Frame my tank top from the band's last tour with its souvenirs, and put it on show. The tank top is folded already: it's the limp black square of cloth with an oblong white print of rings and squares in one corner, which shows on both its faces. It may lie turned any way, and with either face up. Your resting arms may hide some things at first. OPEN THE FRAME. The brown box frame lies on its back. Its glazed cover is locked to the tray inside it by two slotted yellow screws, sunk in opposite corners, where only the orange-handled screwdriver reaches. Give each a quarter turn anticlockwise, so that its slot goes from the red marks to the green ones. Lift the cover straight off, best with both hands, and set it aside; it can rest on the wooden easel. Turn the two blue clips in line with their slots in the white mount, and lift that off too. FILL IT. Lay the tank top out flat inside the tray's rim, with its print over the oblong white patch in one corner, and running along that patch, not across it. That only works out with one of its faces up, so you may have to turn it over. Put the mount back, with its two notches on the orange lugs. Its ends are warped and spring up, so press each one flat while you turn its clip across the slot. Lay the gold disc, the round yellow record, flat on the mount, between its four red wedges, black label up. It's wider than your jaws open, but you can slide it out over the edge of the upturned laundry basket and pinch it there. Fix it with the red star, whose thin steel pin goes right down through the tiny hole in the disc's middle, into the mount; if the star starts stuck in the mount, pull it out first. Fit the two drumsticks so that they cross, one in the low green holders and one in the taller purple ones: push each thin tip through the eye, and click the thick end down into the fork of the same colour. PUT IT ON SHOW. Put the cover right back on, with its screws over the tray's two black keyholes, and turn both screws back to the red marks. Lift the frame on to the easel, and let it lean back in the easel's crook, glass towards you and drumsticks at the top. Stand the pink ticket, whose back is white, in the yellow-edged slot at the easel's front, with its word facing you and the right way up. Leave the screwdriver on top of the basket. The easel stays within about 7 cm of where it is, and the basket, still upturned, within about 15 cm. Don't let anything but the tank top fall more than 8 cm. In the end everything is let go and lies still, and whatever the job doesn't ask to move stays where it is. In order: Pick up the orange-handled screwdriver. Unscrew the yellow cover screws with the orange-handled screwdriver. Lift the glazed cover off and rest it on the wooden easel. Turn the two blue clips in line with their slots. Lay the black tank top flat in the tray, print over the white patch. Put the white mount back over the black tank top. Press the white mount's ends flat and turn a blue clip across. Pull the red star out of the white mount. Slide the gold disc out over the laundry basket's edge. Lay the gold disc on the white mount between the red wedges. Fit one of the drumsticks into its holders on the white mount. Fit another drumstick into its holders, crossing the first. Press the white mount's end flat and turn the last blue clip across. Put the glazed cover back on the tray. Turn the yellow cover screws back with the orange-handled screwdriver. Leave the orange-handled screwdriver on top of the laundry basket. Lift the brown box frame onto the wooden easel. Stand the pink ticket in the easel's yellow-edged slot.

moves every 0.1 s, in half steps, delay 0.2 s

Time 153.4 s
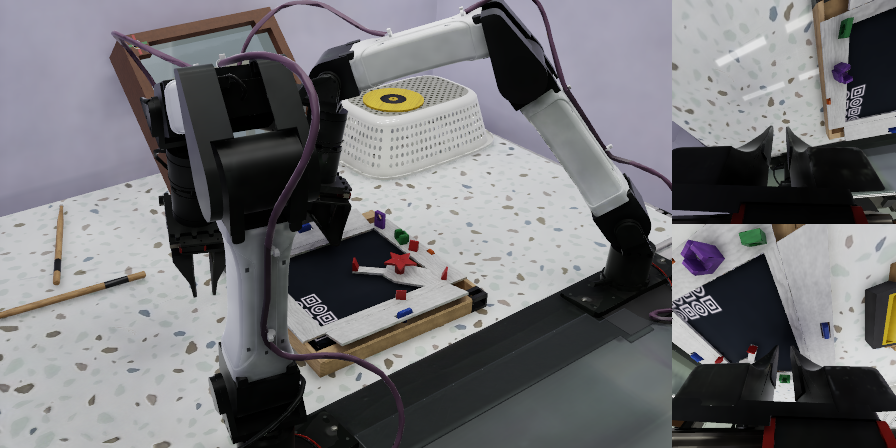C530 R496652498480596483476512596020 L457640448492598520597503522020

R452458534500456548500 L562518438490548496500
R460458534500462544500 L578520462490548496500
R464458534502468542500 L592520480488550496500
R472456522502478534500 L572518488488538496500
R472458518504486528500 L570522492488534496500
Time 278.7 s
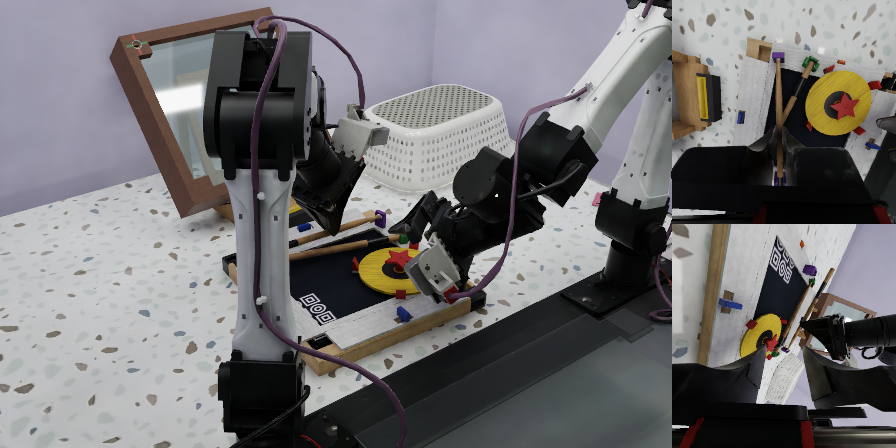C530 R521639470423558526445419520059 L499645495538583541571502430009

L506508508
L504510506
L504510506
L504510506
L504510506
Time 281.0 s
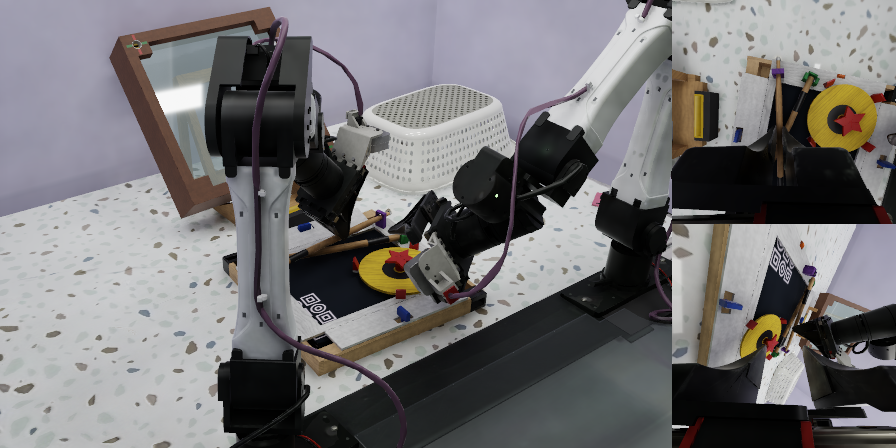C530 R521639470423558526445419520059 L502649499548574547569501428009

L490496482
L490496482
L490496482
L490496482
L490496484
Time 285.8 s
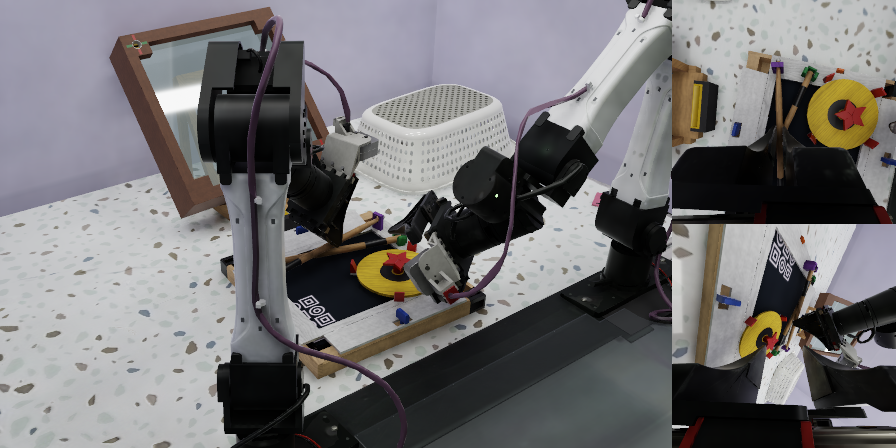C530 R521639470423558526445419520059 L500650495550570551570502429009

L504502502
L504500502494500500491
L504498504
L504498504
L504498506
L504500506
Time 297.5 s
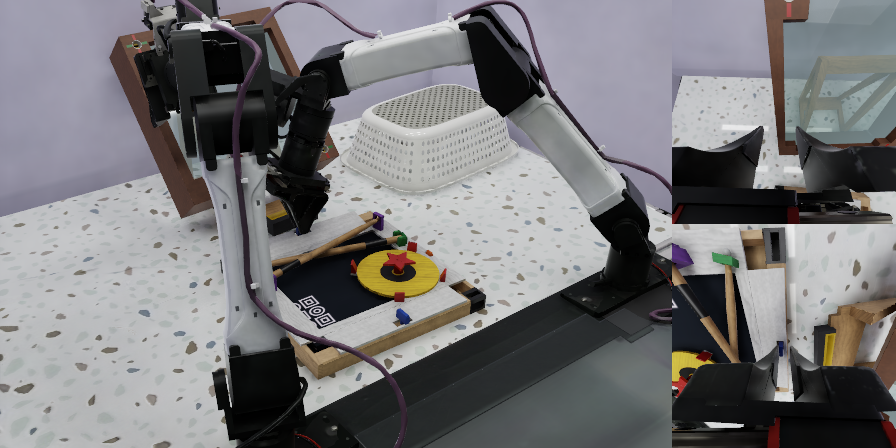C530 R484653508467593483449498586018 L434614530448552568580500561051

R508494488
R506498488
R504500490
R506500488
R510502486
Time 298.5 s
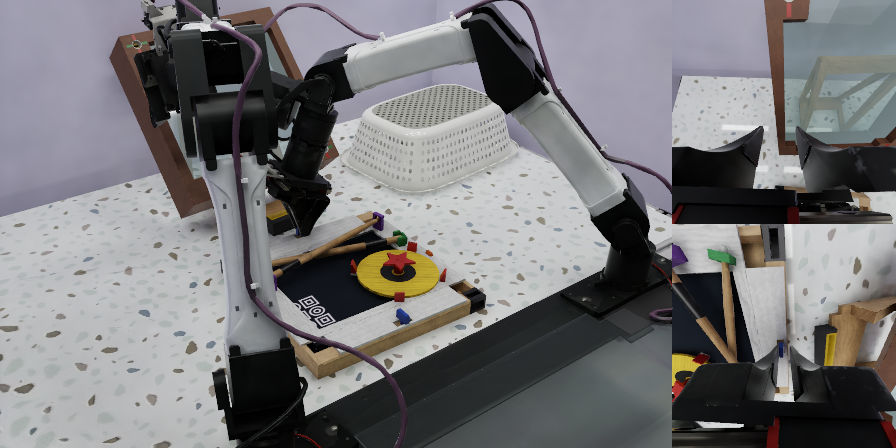C530 R484654508465593485450496586018 L434614530448552568580500561051

R520512484496498490500
R520512484496498490500
R520512484496498490500
R520512484496498490500
R520512484496498490500
R520512484496498490500
R520512484496498490500
R520512484496498490500
R520512484496498490500
R520512484496498490500
R520512484496498490500
R514510482496498490490
R510510480496500488490
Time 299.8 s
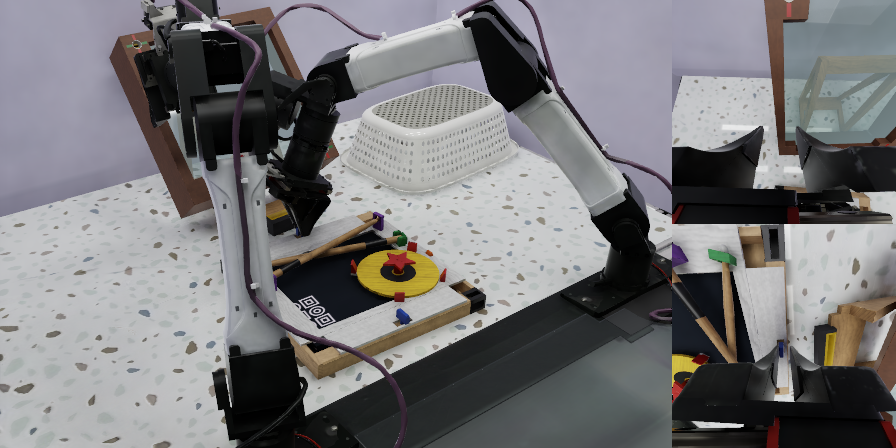C530 R484654508465592485450495586018 L434614530448552568580500561051

R506508486496506490493
R500508496496512492500
R498506498496522494500
R496504500496532494500
R498504502496540494500
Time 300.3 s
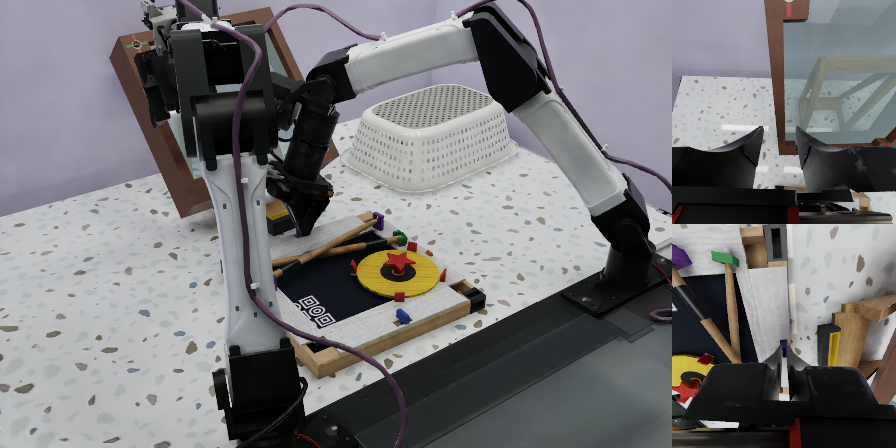C530 R485654507466593485454497589007 L434614530448552568580500561051

R498502502498546494500
R498498502498550496500
R498494504498554496500
R498490504498556498500
R498484506500558500500
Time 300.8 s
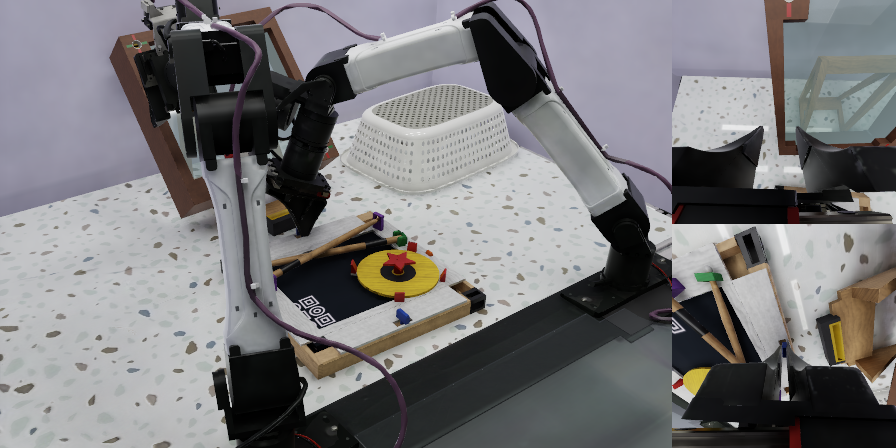C530 R485654507465593492478500597007 L434614530448552568580500561051

R498482506500558500500
R498480506502560502500
R498480506502560502500
R500480506502560502500
R500480506502560502500
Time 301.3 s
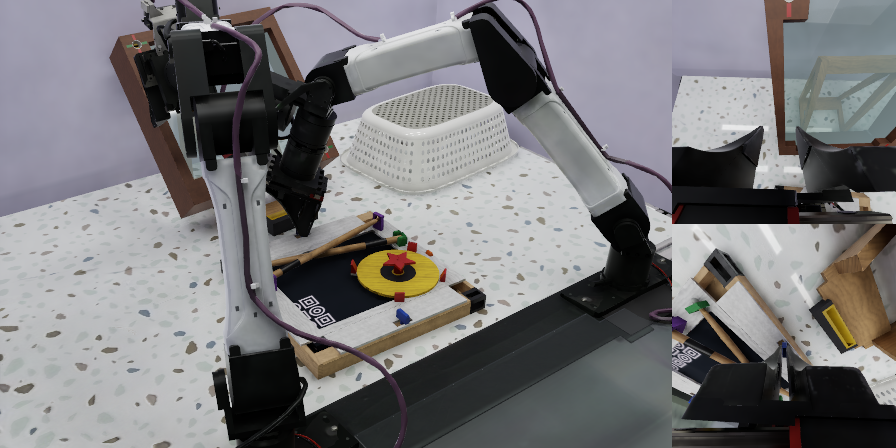C530 R485655508466594502511502599007 L434614530448552568580500561051

R502480506502560502500
R502480506504562502500
R504480506504562502500
R504480506504562500500
R506482506504560500500
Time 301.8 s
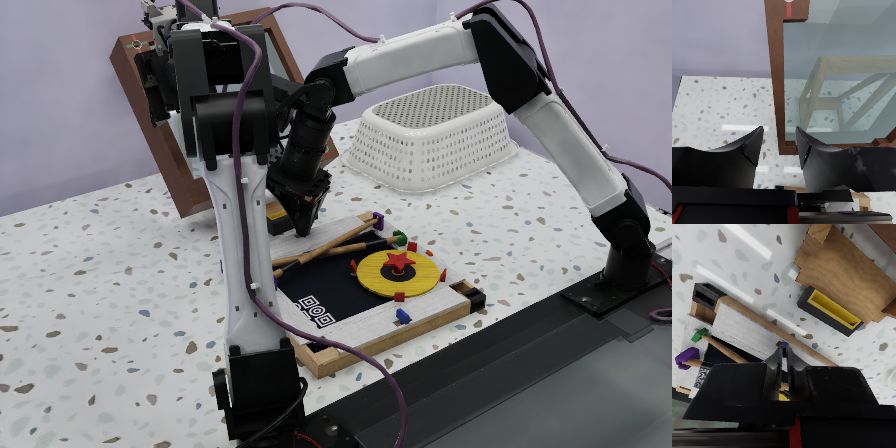C530 R485655508469594513544502590007 L434614530448552568580500561051

R506482506502560500500
R508480506502560498500
R508482506502560498500
R508482504504558496500
R504482504504548498500
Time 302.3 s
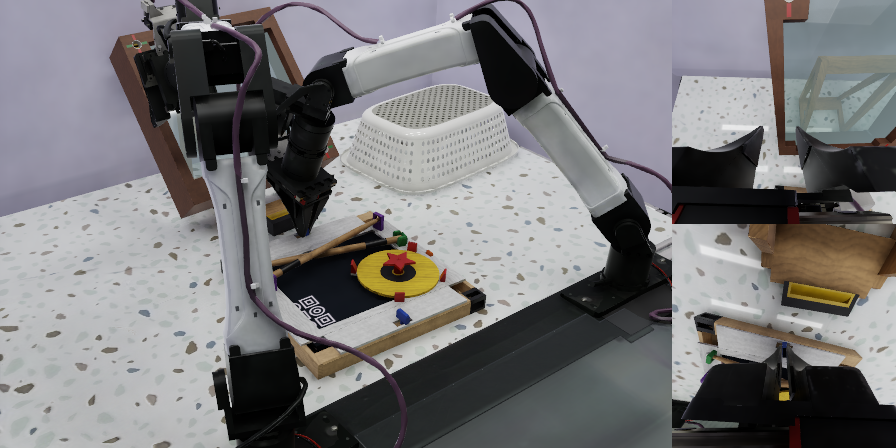C530 R485655508474594522572503569007 L434614530448552568580500561051

R500480504504540498500
R500480504504526498500
R500482504504516498500
R500480502506508500500
R500482502506504498500
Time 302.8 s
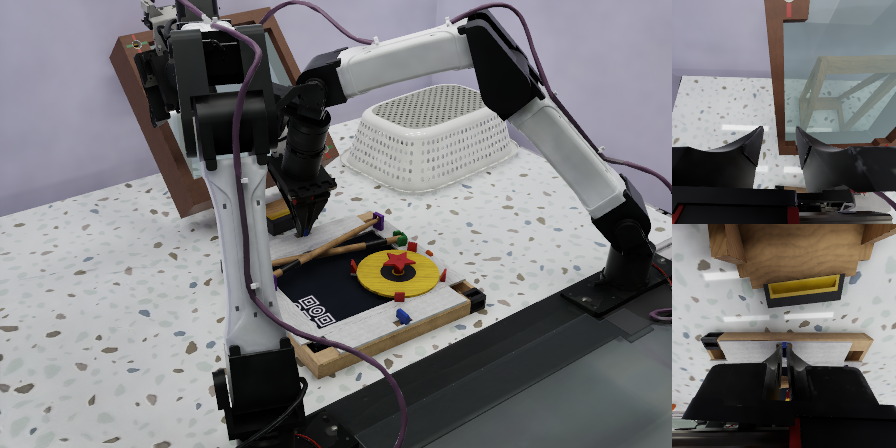C530 R485654508481594527586503551007 L434614530448552568580500561051

R498482502506502498500
R498480502
R498482502
R498482502
R498488502
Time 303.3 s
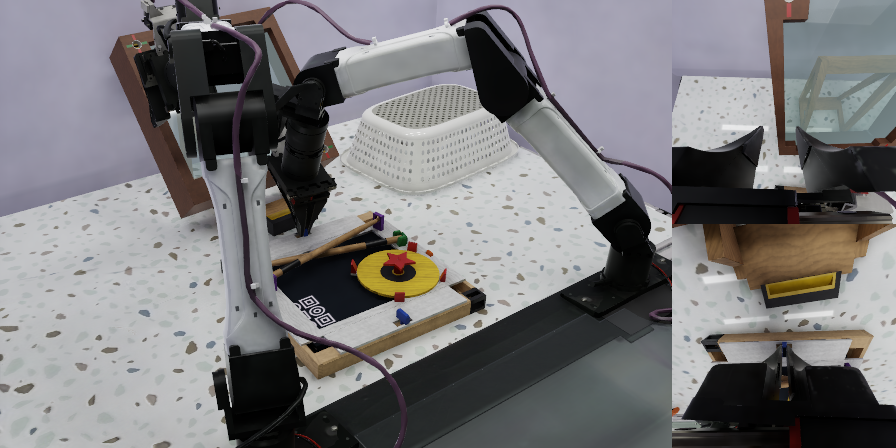C530 R486654508483594529587501550007 L434614530448552568580500561051

R498492502
R496494502
R496494502
R496494502
R498496502
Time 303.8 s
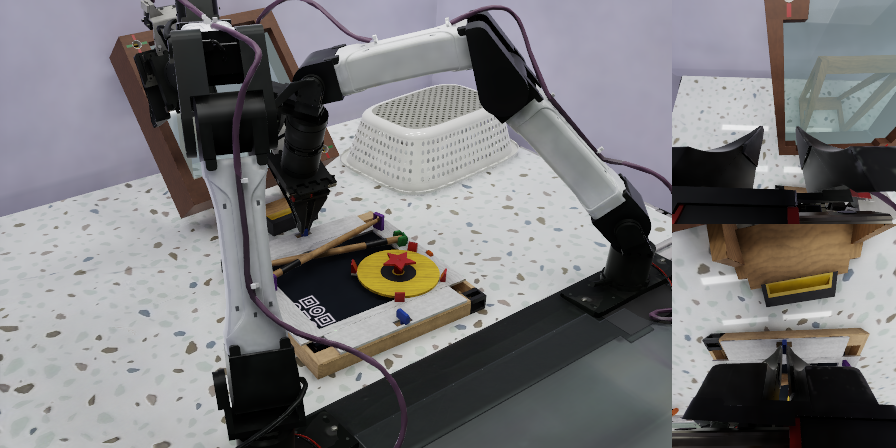C530 R486653508483594530587500550007 L434614530448552568580500561051

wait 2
R506500498498500498509
R516502496498500494509
R502476500500498500506
R488450506502494506500
R478426534508490518536
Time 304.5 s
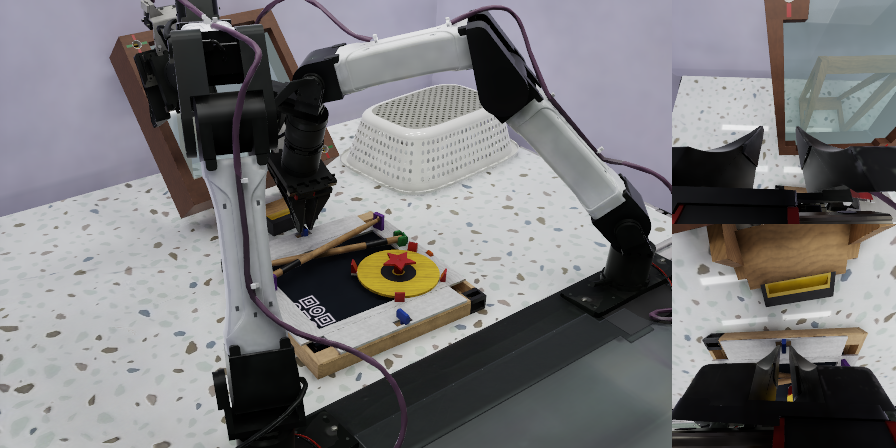C530 R486652508484594530587499550016 L434614530448552568580500561051

R476416560512488524536
R492428580516488524525
R496422598518490528500
R498422600520492530500
R496424596522490530500
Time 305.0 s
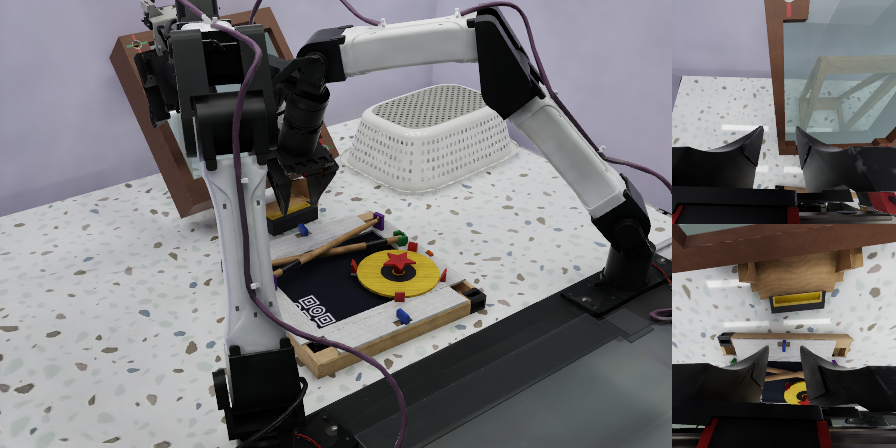C530 R484644514476591533584503554051 L434614530448552568580500561051

R494432592524490528500
R494438588524490526500
R494438592526490526500
R494432596528492528500
R494430594530492528500
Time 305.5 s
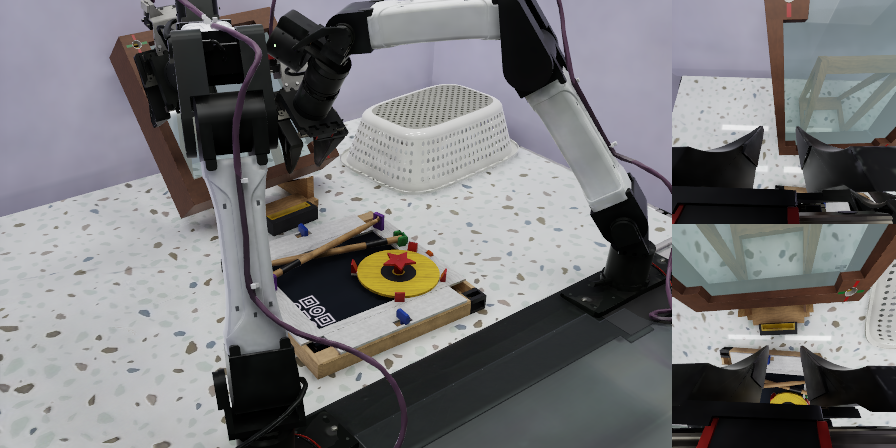C530 R485635531464584541582507557051 L434614530448552568580500561051

R494424594532492528500
R494422596534494526500
R494422594534494526500
R496422596536496524500
R498424590536496522500
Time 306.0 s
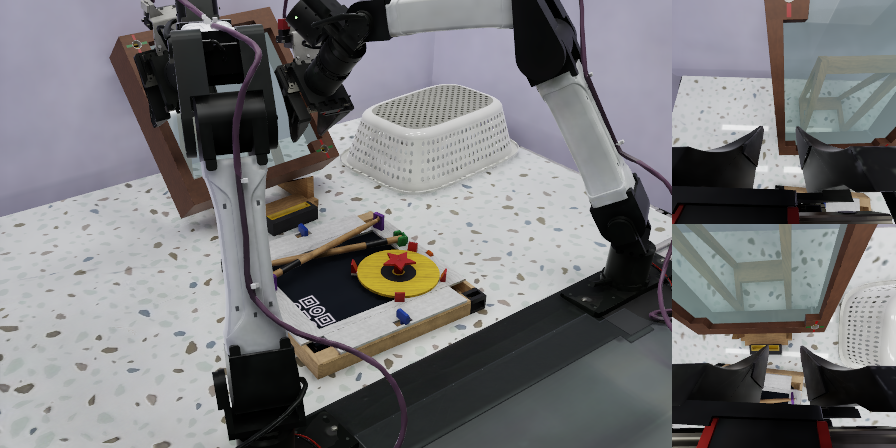C530 R486628547456574551580506560051 L434614530448552568580500561051

R498424584534496522500
R496432568530496520500
R500438558526498518500
R502442550522498516500
R504448544520500514500
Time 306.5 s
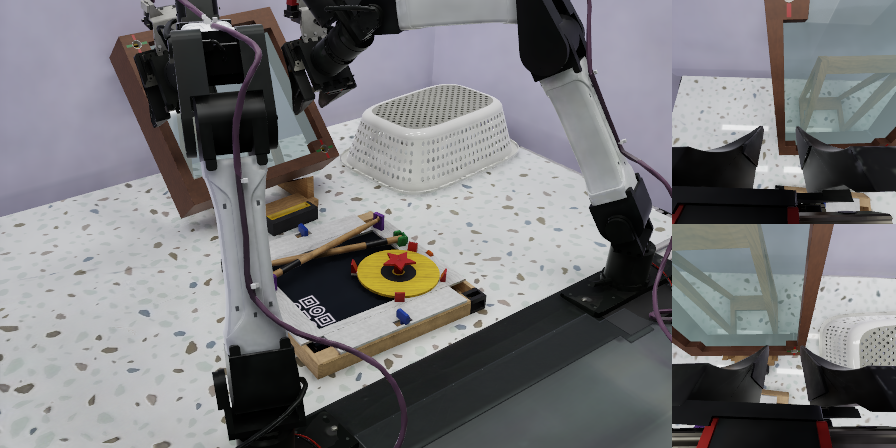C530 R487621561451561561579502562051 L434614530448552568580500561051

R504450542518500514500
R504452538516500514500
R504454534514500514500
R504454532514500514500
R504456532514500514500
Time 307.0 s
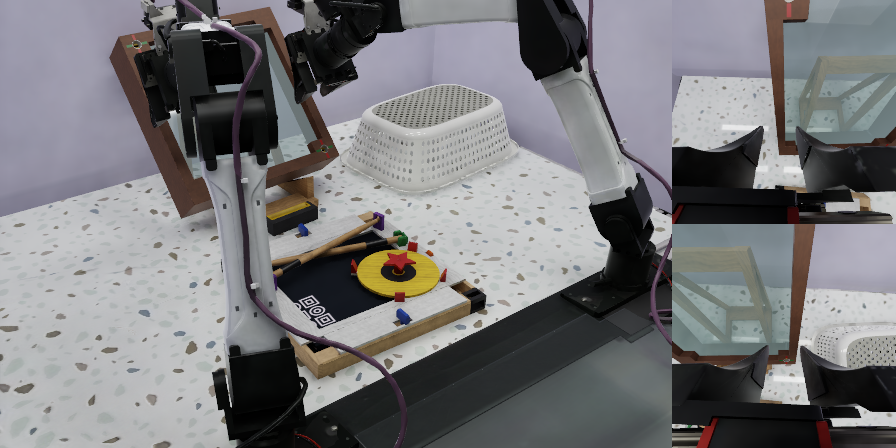C530 R487619567450557565579500561051 L434614530448552568580500561051

R502456530514500514500
R502460524512500512500
R502462520510500512500
R500464516510498512500
R500464516508498512500
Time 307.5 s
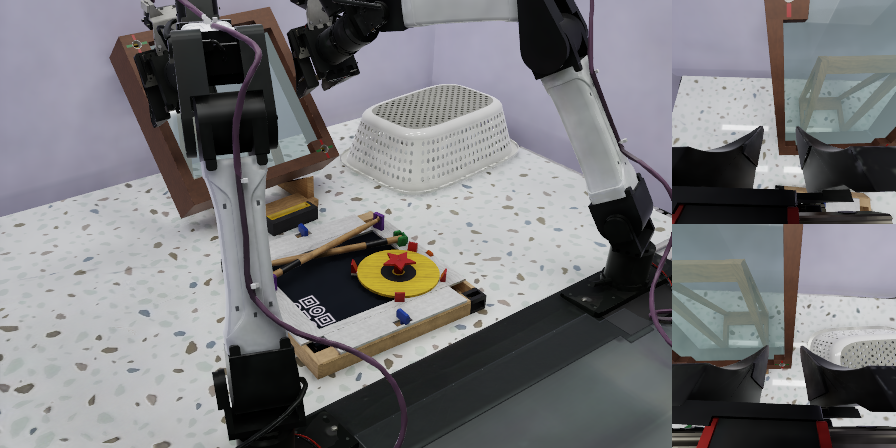C530 R488618569450555567580499561051 L434614530448552568580500561051

R500464516508498512500
R500466514508498512500
R500468510508498510500
R496472504506498510500
R492478500504498508500
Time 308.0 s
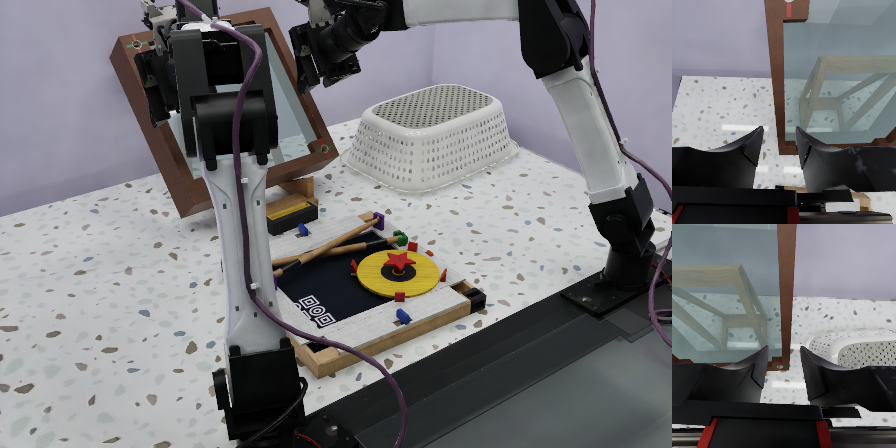C530 R489616571450553568580499560051 L434614530448552568580500561051

R492492498
R496506496
R498512496
R500512496
R500510498
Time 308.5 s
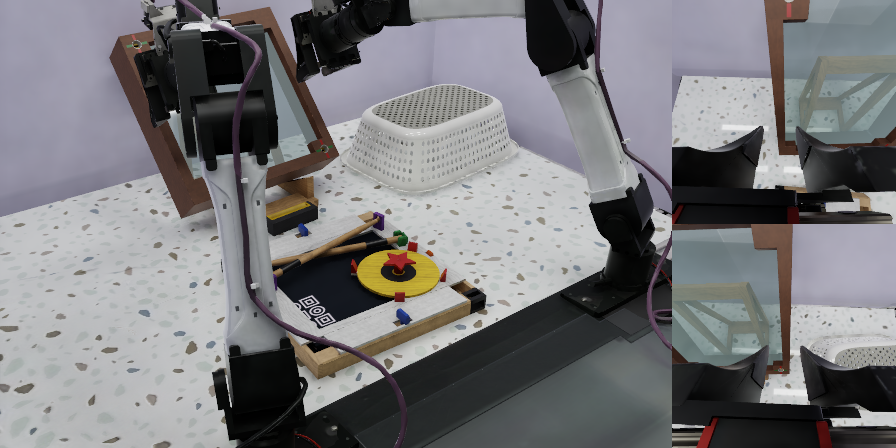C530 R488612572447548569580501561051 L434614530448552568580500561051

R500510498
R500510498
R500510498
R500508498
R500508498
R500508500
R492520514498498498500 L490510512
R484532526 L480522524
R476540536 L474528532
R472546548 L470534542
R472532550 L472536538
R472516544 L476528536
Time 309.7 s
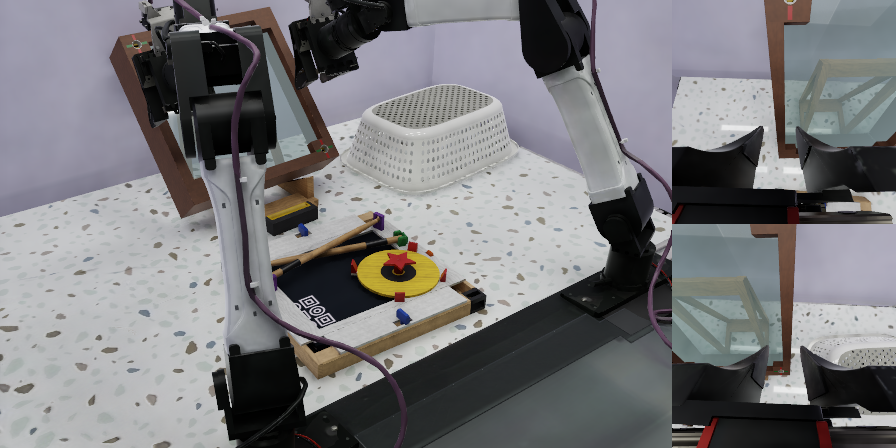C530 R487616573447551568579501561051 L432615532448552568579500561051

R476496532506498504500 L486516528
R480488522506498504500 L492504522
R484488518504498504500 L496502516
R486490516 L496502514
R488496514504498502460 L496504514502502502460
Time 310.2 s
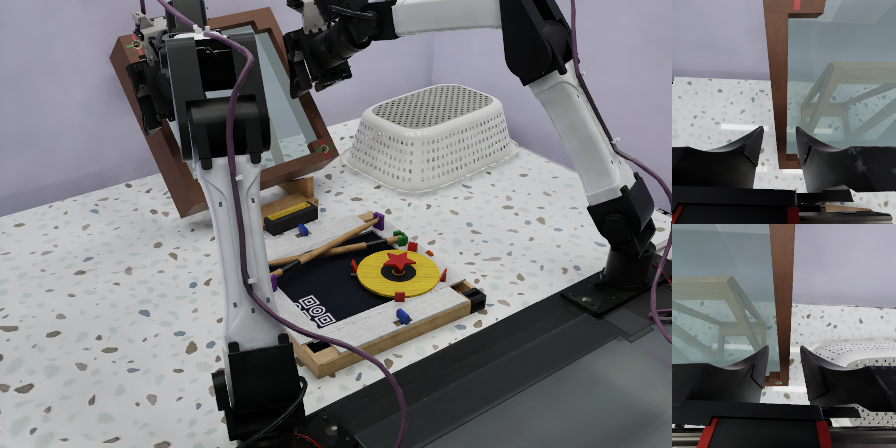C530 R484620577447552567579501561051 L430619535448553567579499561051

R492502514502500500460 L496504514502502502460
R494502512502500500461 L496504512502502502460
R494500510502500500483 L496504508502500502483
R498502506502500502483 L498506506500500502483
R498502504500500502482 L500504504500500502483
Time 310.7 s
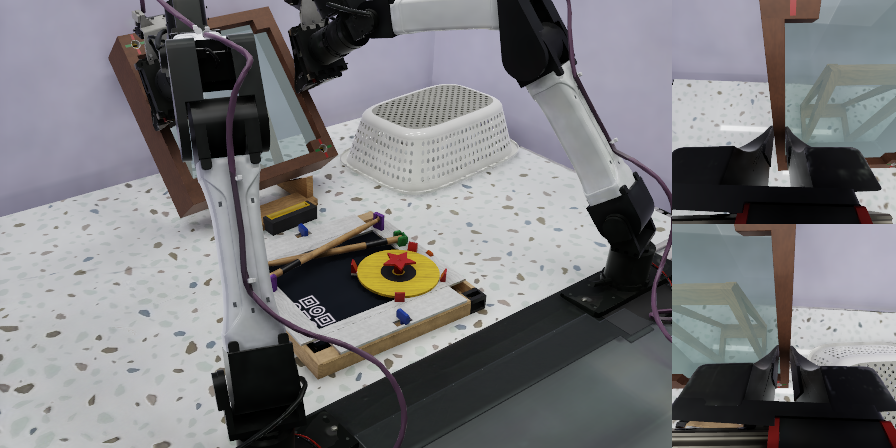C530 R483620579447551568579500562018 L429619536448552568579499561018

L500504504
L500504502
L498504502
L498504502
R504506500498500498490 L500510496496500498490
R508512496498500496490 L502514492494500498490
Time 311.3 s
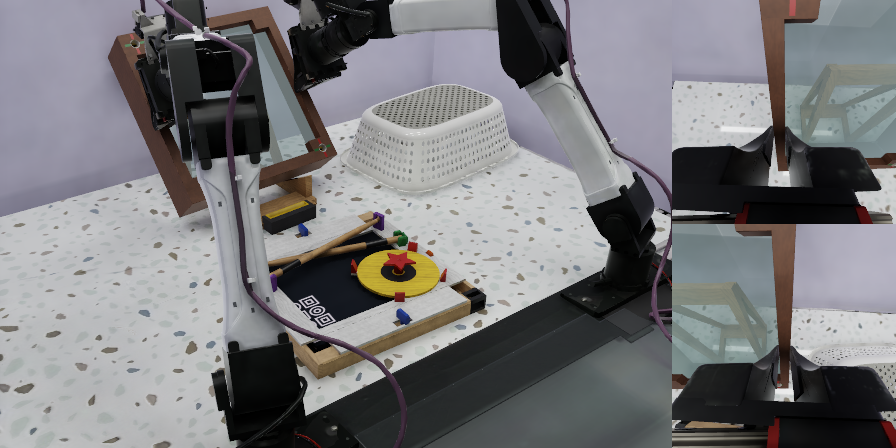C530 R483620579446550568579500562018 L429619537448552568579500561018

R512496492496500494490 L506500484492500498490
R516482488496502492490 L508484480490500496490
R520452482496502494490 L512456472490498496490
R526424476496502494490 L516428466492498498490
R528386468502502502490 L522394458500496500490
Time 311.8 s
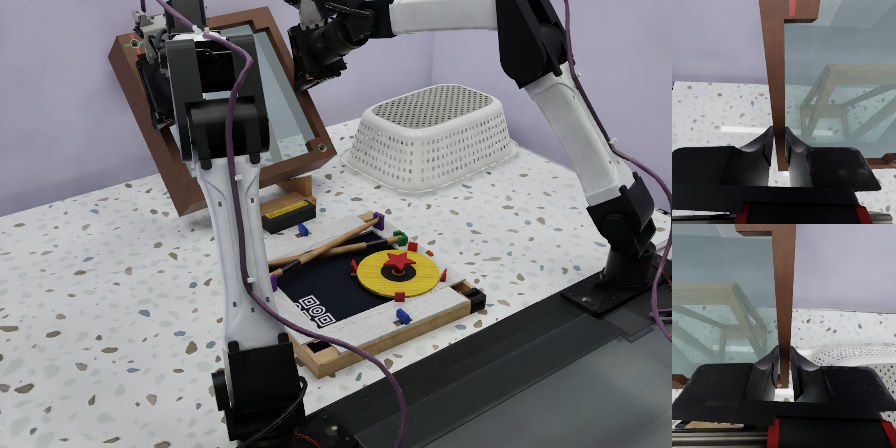C530 R483619579447552567579501562018 L429618537448553567579500561018

R528356466510502508490 L522366454510494504490
R542368448512502510490 L534376434510494506490
R560372428512504510490 L550378414512492506490
R556378436512504512490 L544386420512494506490
R556384432514504510490 L544392412512492508490
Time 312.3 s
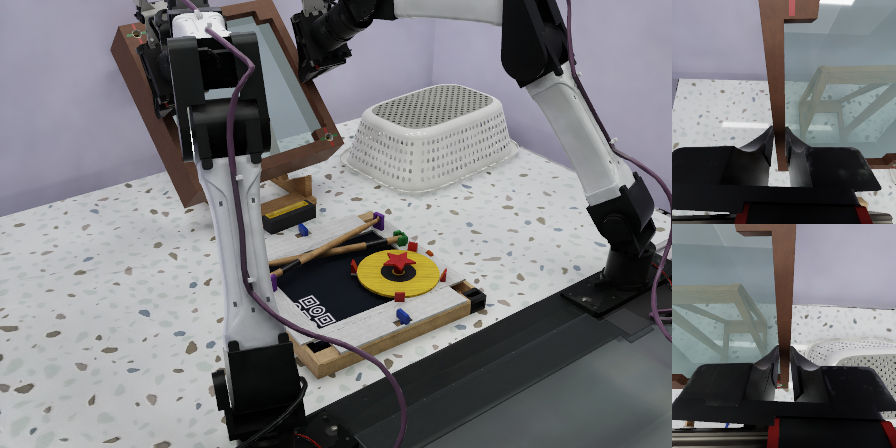C530 R486614576448555566579501561018 L432612534450556566580500561018

R540406448514504510490 L528412430512492506490
R552438436508504504490 L536444418504492502490
R560448428504506502490 L544452410502494500490
R570450418504506500490 L552454396500494500490
R560442428506504502490 L542446404502494502490
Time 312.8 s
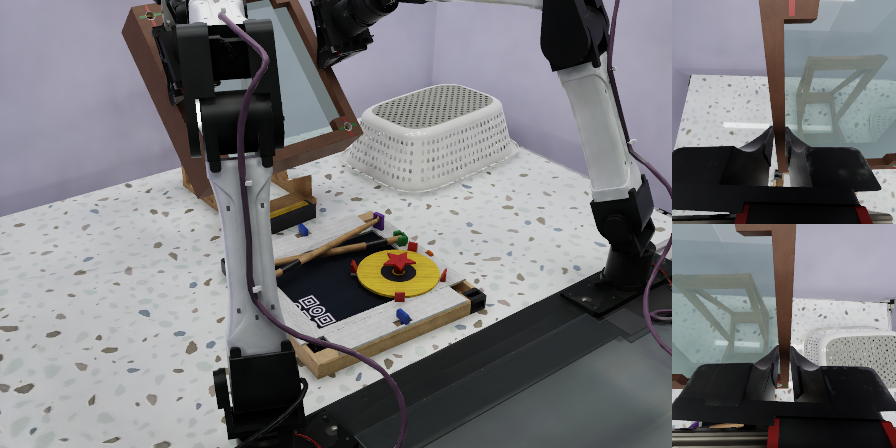C530 R496606565448554566579501561018 L441605523449555566580500560018

R564442426502506500490 L544446402498494500490
R568450424498506496490 L548456402494496496490
R576470414492506490490 L556474392488498492490
R570478422492506490490 L548480400488498492490
R570480418490506488490 L550482396484498490490
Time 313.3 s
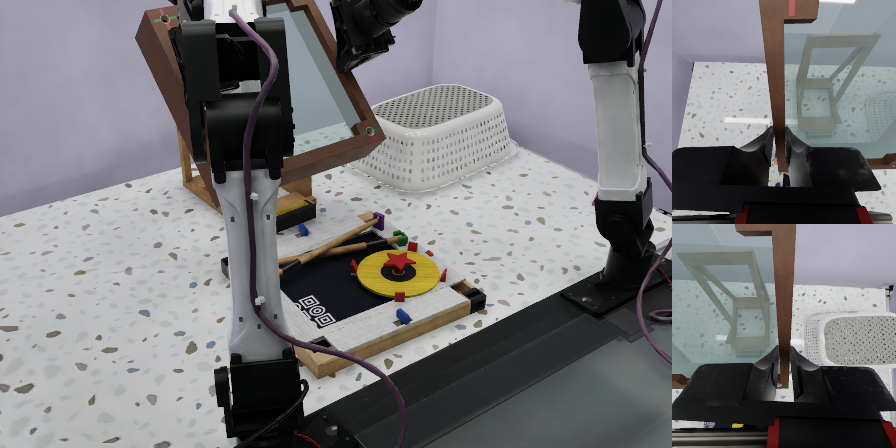C530 R504603553449558564579501561018 L450601511450558564580501561018

R570484416486506486490 L554486394482498488490
R578488408484506484490 L560490384478500486490
R570488416486506486490 L554490394482500486490
R572492414482506484490 L552496398478502484490
R572500410480506482490 L552502400476502480490
